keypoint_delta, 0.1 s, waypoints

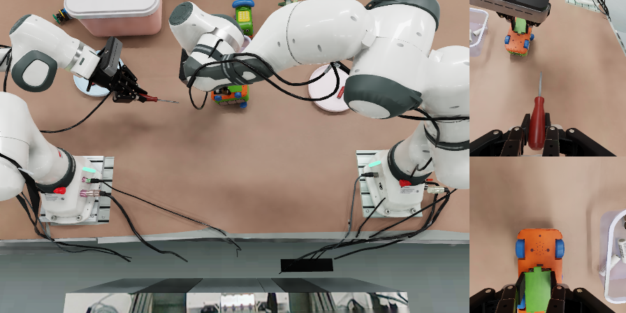R -35 943 521, 28 96 -2, 5 1 100, 35. L -302 889 463, 64 75 -15, 4 -23 -97, 23. Camera 1030, -1 96 28, 100 1 0

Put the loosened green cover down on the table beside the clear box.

R492475500501501537497500466 L499500500501505523502495478
